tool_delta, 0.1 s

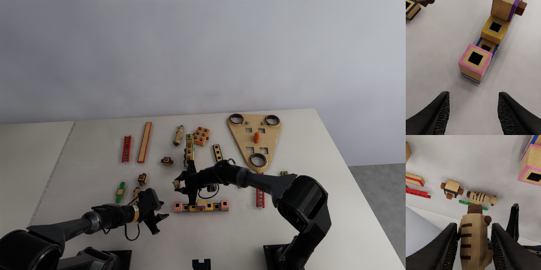R -113 753 346, -74 66 16, 3 27 -96, 32. L -177 814 271, 57 76 32, 47 2 -88, 46. Camera 887, -2 79 62, 100 3 0

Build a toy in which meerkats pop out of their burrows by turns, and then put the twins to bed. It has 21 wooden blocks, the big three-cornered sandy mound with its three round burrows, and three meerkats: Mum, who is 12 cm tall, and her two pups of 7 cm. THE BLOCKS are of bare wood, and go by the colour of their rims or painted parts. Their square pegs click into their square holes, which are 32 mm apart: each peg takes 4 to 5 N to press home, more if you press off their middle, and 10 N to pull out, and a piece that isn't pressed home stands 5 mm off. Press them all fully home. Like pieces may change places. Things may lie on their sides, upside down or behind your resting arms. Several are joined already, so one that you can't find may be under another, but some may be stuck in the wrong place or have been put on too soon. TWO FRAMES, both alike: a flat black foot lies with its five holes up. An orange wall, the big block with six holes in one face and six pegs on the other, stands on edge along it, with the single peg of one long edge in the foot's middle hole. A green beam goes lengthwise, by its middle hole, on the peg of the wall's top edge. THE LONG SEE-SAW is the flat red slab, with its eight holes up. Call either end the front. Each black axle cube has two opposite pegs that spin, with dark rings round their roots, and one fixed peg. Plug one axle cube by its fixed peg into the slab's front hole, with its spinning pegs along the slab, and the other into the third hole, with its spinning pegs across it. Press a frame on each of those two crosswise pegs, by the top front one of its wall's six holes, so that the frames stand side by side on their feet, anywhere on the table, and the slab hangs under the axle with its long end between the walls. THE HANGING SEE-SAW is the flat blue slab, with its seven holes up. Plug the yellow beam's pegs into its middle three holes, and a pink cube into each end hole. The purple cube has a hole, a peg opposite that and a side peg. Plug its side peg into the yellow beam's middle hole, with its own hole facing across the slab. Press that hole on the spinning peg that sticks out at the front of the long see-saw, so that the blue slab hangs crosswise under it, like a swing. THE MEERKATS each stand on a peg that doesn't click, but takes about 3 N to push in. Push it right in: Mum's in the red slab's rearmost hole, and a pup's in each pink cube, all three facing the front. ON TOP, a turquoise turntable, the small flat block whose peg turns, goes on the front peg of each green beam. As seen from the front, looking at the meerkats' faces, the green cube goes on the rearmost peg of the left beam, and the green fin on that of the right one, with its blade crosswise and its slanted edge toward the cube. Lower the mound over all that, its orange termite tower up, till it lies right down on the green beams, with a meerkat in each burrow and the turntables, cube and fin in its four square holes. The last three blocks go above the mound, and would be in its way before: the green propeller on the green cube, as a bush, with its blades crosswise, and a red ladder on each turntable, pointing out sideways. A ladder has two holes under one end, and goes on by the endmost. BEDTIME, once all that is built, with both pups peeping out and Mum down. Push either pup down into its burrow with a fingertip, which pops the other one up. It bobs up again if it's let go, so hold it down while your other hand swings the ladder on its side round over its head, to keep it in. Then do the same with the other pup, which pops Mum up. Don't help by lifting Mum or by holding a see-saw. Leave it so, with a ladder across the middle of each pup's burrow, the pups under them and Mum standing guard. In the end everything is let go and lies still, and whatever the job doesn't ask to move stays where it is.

R502529508488500511468 L499503500499500499499
